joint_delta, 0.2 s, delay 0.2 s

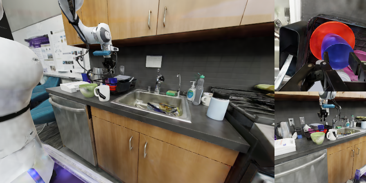R joints 15 6 -3 -111 -1 127 12, 613 125 364, 16 0 -99, 0 100 0, 40. Camera -47 -371 422, 90 32 -28, 35 -94 3

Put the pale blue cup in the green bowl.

R453513432503433427593495
